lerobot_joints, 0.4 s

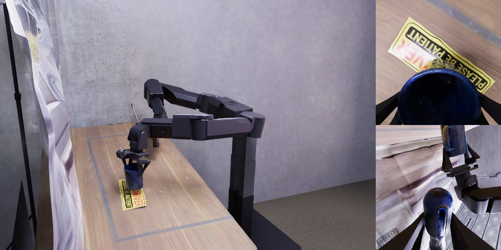R joints -104 41 115 -122 59 29 31, 590 -50 180, 76 64 -1, -62 74 26, 33. L joints 103 -18 -105 65 115 67 -66, 720 167 107, 21 11 -97, 39 -92 -2, 81. Torso joints 120. Base. Camera 1163 1530 840, -43 -83 -34, -89 46 0
{"right_j1.pos": -103.6, "right_j2.pos": 41.2, "right_j3.pos": 114.6, "right_j4.pos": -121.7, "right_j5.pos": 59.4, "right_j6.pos": 28.9, "right_j7.pos": 31.3, "right_grip.pos": 33, "left_j1.pos": 102.7, "left_j2.pos": -17.9, "left_j3.pos": -105.1, "left_j4.pos": 65.1, "left_j5.pos": 114.8, "left_j6.pos": 67.4, "left_j7.pos": -66.1, "left_grip.pos": 81, "t1.pos": 120.0, "forward.pos": 0.0, "left.pos": 0.0, "turn_left.pos": 0.0}

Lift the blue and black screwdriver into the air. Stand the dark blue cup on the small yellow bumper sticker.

{"right_j1.pos": -102.8, "right_j2.pos": 40.8, "right_j3.pos": 116.8, "right_j4.pos": -117.7, "right_j5.pos": 70.5, "right_j6.pos": 22.3, "right_j7.pos": 28.4, "right_grip.pos": 0, "left_j1.pos": 100.7, "left_j2.pos": -15.2, "left_j3.pos": -102.4, "left_j4.pos": 60.3, "left_j5.pos": 112.3, "left_j6.pos": 75.6, "left_j7.pos": -66.9, "left_grip.pos": 41, "t1.pos": 120.0, "forward.pos": 0.0, "left.pos": 0.0, "turn_left.pos": 0.0}
